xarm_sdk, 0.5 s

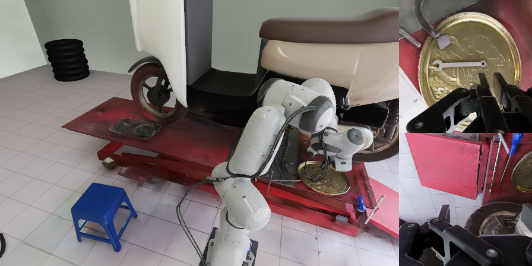R 348 -382 397, 49 1 -87, 0 100 2, 89. L 530 -8 141, 53 5 -84, 74 -51 44, 15. Camera -527 258 900, 78 31 -54, 37 -93 0
right.set_servo_cartesian([347.9, -382.2, 397.1, 178.9, 29.2, 179.4])
right.set_gripper_position(850)
left.set_servo_cartesian([529.9, -8.4, 140.9, 152.6, -18.1, 64.7])
left.set_gripper_position(147)

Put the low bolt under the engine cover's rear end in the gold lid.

left.set_servo_cartesian([537.8, -44.4, 156.8, 155.5, -38.3, 44.7])
left.set_gripper_position(152)
